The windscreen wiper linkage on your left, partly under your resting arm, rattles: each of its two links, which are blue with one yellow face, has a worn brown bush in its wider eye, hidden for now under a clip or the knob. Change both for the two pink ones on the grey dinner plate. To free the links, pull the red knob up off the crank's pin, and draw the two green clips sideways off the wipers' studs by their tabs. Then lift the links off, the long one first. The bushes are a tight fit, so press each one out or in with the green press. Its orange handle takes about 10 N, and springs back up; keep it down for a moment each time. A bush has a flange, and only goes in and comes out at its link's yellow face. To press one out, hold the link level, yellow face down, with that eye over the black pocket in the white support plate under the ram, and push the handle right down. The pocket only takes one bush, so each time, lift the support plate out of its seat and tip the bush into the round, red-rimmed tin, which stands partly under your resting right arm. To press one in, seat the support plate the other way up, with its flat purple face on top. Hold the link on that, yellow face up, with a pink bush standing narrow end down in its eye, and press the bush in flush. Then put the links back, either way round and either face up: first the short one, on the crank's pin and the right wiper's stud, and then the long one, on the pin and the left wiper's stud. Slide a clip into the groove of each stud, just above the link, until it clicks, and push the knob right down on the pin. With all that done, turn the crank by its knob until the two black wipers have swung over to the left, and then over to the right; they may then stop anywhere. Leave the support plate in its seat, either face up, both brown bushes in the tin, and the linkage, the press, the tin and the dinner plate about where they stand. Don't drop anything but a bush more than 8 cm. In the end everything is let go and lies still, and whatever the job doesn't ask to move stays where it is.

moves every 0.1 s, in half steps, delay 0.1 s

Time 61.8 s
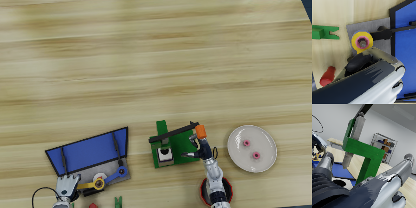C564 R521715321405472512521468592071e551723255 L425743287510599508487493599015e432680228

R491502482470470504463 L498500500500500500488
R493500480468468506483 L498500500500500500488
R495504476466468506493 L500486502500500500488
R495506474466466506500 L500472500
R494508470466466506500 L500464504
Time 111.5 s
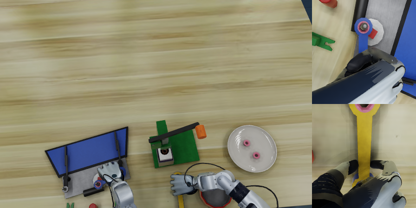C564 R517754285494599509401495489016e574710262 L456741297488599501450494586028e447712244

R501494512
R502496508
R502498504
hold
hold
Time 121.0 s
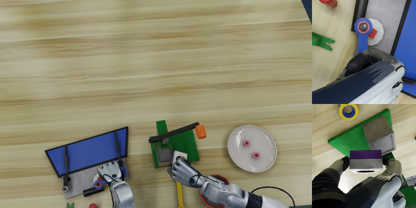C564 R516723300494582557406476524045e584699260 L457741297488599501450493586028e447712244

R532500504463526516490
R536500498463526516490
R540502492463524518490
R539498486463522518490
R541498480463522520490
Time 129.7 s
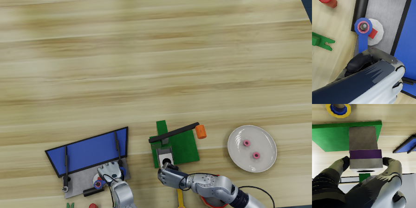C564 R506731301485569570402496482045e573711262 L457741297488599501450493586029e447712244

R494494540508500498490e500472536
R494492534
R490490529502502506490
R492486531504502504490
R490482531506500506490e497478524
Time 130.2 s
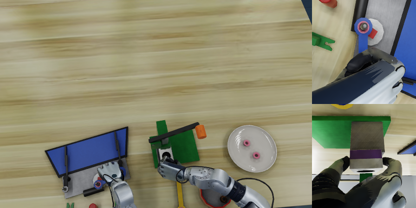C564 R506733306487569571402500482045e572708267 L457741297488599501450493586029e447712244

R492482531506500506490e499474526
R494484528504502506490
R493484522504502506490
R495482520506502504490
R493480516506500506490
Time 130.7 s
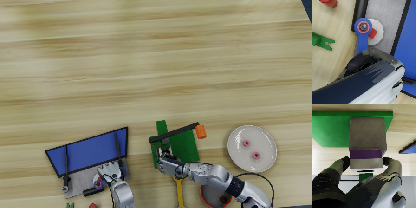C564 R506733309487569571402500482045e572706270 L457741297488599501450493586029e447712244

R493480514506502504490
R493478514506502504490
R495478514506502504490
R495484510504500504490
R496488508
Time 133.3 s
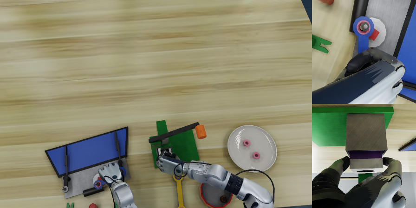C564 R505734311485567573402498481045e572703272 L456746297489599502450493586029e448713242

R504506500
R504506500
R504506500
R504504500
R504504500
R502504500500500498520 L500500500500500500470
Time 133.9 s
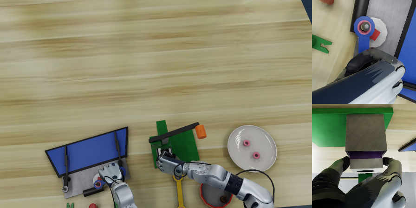C564 R505734311485567573402498482045e572702272 L456746297489599502450493586029e448713242

R502504500500500498520 L500500500500498500470
R502504500500500498517 L500498500500498500488
R498496498 L500498500500500500488
R496496498 L500500500500500500488
R496496498
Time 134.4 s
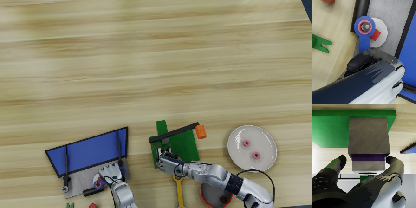C564 R506735311486567573402500482058e573702272 L456746297489599501449493586015e448713242

R496498498
R496498498
R496498498
R499486484 L502482500
R504472472 L500464500
R508466464494502506500 L500454502
R508470462485502511500 L500454502
R506470464473502518500 L498460502
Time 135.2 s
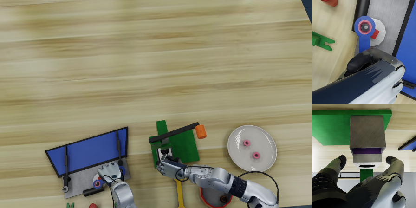C564 R506731307485568572402497482058e575701270 L457741297490599500449494586015e447712243

R506468468467502522500 L498464502
R506464470461504524500 L498468502
R504460470459504526500 L498468502e500502496
R502452472459502526500 L496470502502502502490e498500494
R505450474459502526500 L492468504502504502490
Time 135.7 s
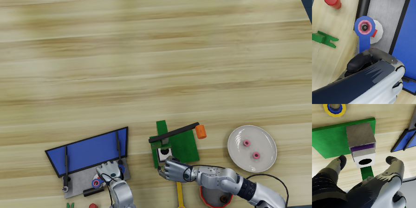C564 R508723301475580555403478489058e580698268 L457735297490599500449495586015e445710244

R507446474459502526500 L492470508502516502490
R505440476460504528500 L494474508502524500490
R505436478460504528500 L513480517502536504490
R507436480459504526500 L529488522500540508490
R509434479459502526500 L545496524501544514490
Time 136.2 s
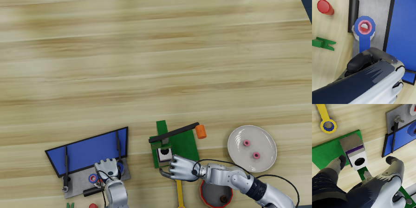C564 R509712296460586531409458501058e583694266 L457730299488599503463493593015e442706243

R509432481459502526500 L547504519503544518490
R511430483459502526500 L549508511505544520490
R511428483461502526500 L548512507507546518490
R513428487461504526500 L550512501509546516490
R513428489459504526500 L550512497511546513490e499504484
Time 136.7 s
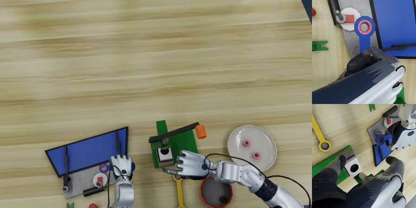C564 R511698292444583507419444517058e586689264 L467732302478597511497488599015e441705245

R513426489459502526500 L551512489509546510490
R514426491460502528500 L553508489510548507490
R516428497459504526500 L559504483506550504490
R518428499459506526500 L563508474500550502490
R516432505461506524500 L560522461494546498490
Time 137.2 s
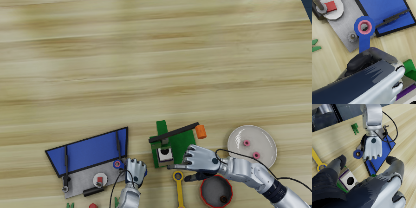C564 R514683289430570485430438536058e589684261 L478735299479595524532483593015e441705242

R516436507461506524500 L555534453492544494490
R512454507473504518500 L538530462492532494490
R513460511475506515500 L532534456490528495490
R513460515475506515500 L527540448488526495490
R513458517473506518500 L525546443486526495490
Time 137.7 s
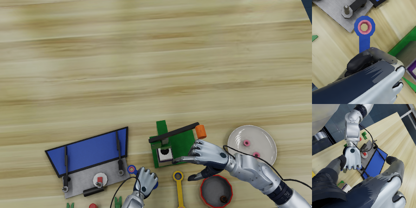C564 R516673289421554471439440552058e590681260 L488741290489596524555486582015e439703240

R515454521469508520500 L523548447482532493490
R517452525463508520500 L519550449478536493490
R520450531459508522500 L512550463482526495490
R520450535459508524500 L507548480490512497490
R520454539459510524500 L504530492
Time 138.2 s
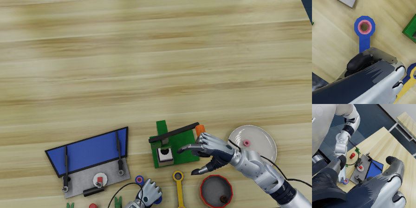C564 R518664292414534463449447568058e590679260 L491751281496599514571492570015e438702239

R518458539459510522500 L500516496
R518462541457510522500 L500504496
R518464541457510522500 L502502496
R516470543457510524500 L502502496
R517474545459510524500 L502502496
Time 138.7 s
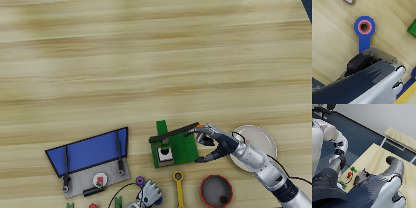C564 R521656299409509461460464584058e589678261 L491754281497599514571493570015e439703239

R512482533473508516500
R510488532475508513500
R508494532475508513500
R510494534473508516500
R508496530477506513500
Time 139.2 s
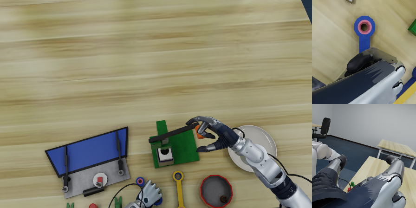C564 R521654305407490464467479592058e588679263 L491754280497599513571493570015e439703239

R507498526481506511500
R505500526483506511500
R505500526483506511500
R505500524482506509500
R505498518490506507500
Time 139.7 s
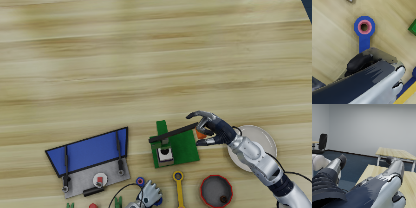C564 R521654309408477469470492595058e587680264 L491754280497599513571493570015e439703239

R507498512496504502500e498508504
R507496510
R508494508
R508494508
R506494506
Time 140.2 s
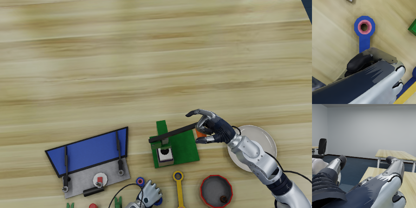C564 R521655310408475470470494595058e587681265 L491754280497599513571493570015e439703239

R506496506
R504496504
R502498502
hold
hold
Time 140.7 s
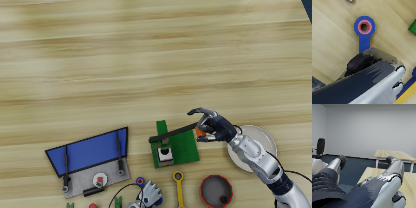C564 R522654311408475471472494596058e587681265 L491754280497599513571493570015e439703239

hold
L500500500500500500520
L500500500500500500520
L500500500500500500514
hold
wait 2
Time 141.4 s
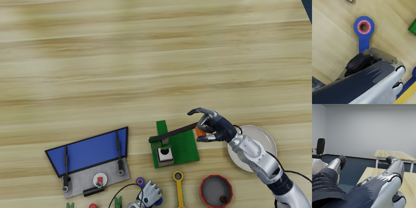C564 R522654311408475471472494596058e587681265 L491754280497599513571493570027e439703239

hold
L500486500
L500474500
L492460506498504492500
L483456513497506486500
L473460522493504482500
L473468526491500482500
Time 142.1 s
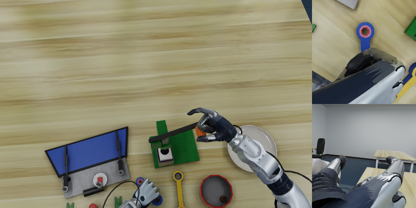C564 R522654311408475471472494596058e587681265 L488748281502599510573491568027e436697240

L474474530491498484500
L475484523493498488500
L485498521492498492500
L491508519492498496500
L493512518492498498500
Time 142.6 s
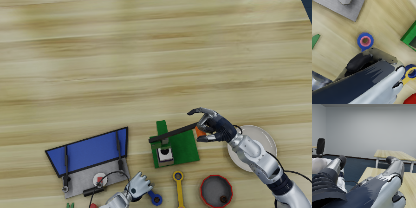C564 R522654311408475471472494596058e587681265 L485745285510599504572490569027e434691241

L491514515492498498500
L493514514492498498500
L493514514494498498500
L495512514494498498500
L495506510
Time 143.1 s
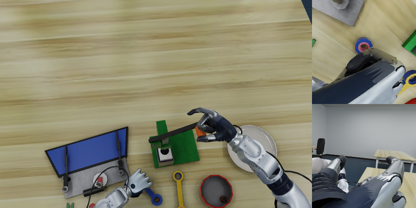C564 R522654311408475471472494596058e587681265 L484749287512599498571493570027e435693244

L496500508
L494498506
L494498508
L494498508
L496496506
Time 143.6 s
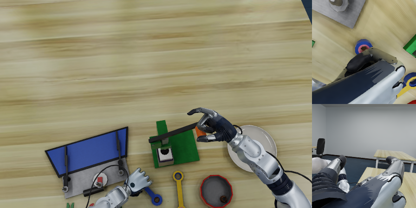C564 R522654311408475471472494596058e587681265 L484749288512599496571494570027e435694245

L498496504
L498496504
hold
hold
hold
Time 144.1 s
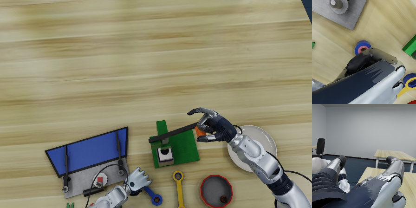C564 R522654311408475471472493596058e587681265 L484749288512599497571494571028e435694245

hold
L502506500
L502512500
L502514500500502500500
L500518498
L500518498
L500516498
L500518498
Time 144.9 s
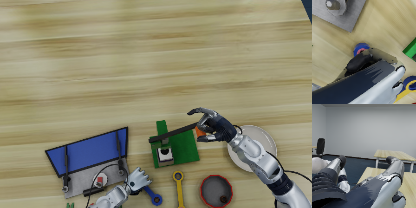C564 R522654311408475471472493596058e587681265 L484752289512599497571493570028e436695245

L502518498
L502516496
L502512496
L500508496
L502506496
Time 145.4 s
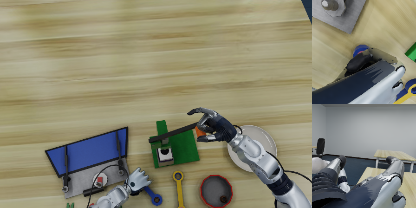C564 R522654311408475471472493596058e587681265 L484753289512599497571493570028e436696245

L502504496
L502504496
L502504496
L500504496
L500504498
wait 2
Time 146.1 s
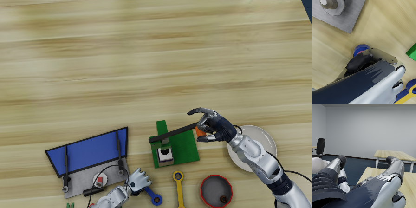C564 R522654311408475471472493596058e587681265 L484754288512599497571494570028e436697245

hold
hold
L500500500500500500470
L500500500500500500470
L500500500500500500488
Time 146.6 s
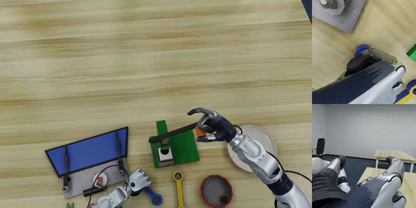C564 R522654311408475471472493596058e587681265 L484754288512599497571494570015e436696245

L500500500500500500488
L500500500500500500488
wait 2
L500474500500496500490
L500448500498492500490
L509428516496476498490
L518424535496464496490
L521428549494454494490
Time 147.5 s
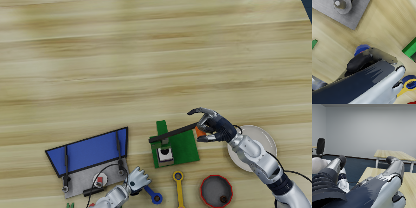C564 R522654311408475471472493596058e587681265 L484747289511599495566496575015e435694245

L517430557494452494490
L511432559496454492490
L503436558498454492490
L501444550502460494490
L503446546504464496490
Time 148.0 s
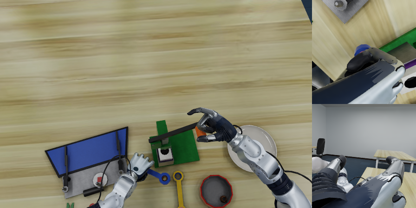C564 R522654311408475471472493596058e587681265 L488734300517598495537498593015e438697250

L502458544508470500490
L502468544510476503490
L498484542508486504490
L490492545506492504490
L489496547504496502490
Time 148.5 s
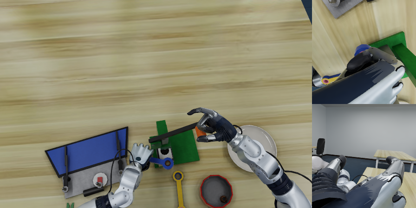C564 R522654311408475471472493596058e587681265 L489728309517598501521496598015e442699257

L493492546
L494492538
L494490532
L496490528
L497488526
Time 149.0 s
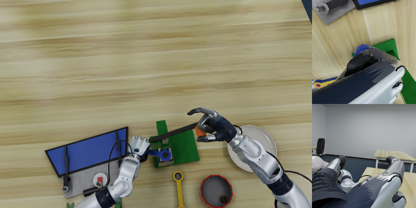C564 R522654311408475471472493596058e587681265 L487729315517599501520496598015e444699260

L497488526
L497488526
L497488526
L499486522
L499486516
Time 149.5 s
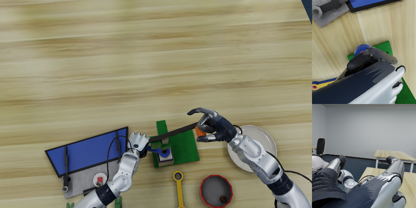C564 R522654311408475471472493596058e587681265 L486729319516599500520496598015e445699262

L501484512506498498490
L501484510506498498490
L501484510506500498490
L501486510
L500488508
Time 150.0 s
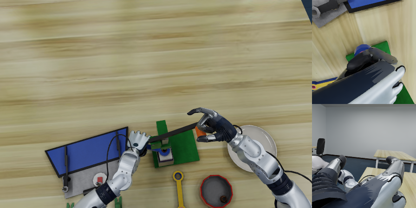C564 R522654311408475471472493596059e587681265 L486729320517599501520495598015e445699262

L498492506
L498496502
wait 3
L500506498500500504490
L502510498500502504490
R496530502496500496500 L502514498500504506490
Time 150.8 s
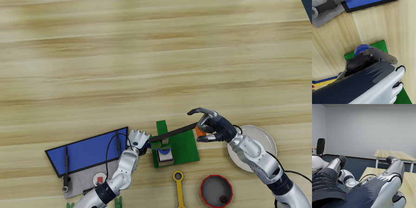C564 R522654311408475471472493596059e587682265 L486728321517599503520494598015e445698262

R494560504492500492500 L504514498
R494556504492500492500 L504512498
R492560500493500490500 L504508498
R490574501491498488500 L502506498
R490564501491498490500 L502506498
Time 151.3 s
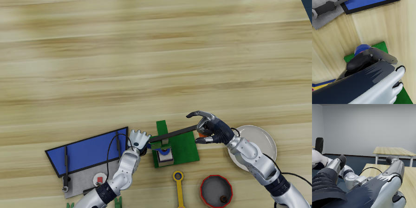C564 R522666313406478474474500596059e587684264 L486729321515599503521494598015e445699262

R490564499491498490500 L502506498
R492574500491498490500 L502504498
R494564498494498492500
R494564500494498492500
R494568500494498492500
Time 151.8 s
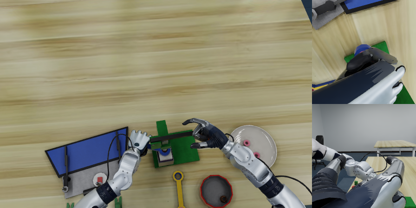C564 R521677313405482474473505596059e587689263 L487730321515599503522494597015e445699262

R496572500494498494500
R498560498
R498554498
R498558498
R498562498494500494500
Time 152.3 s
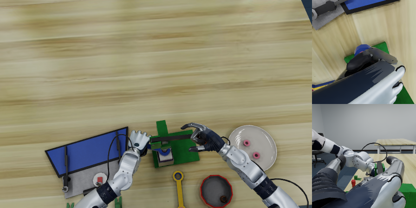C564 R520686313405482473472502596059e585694262 L487730321515599503521494598015e445699262

R496566498490498493500
R498560498490498493500
R498530496
R500526496
R500526496
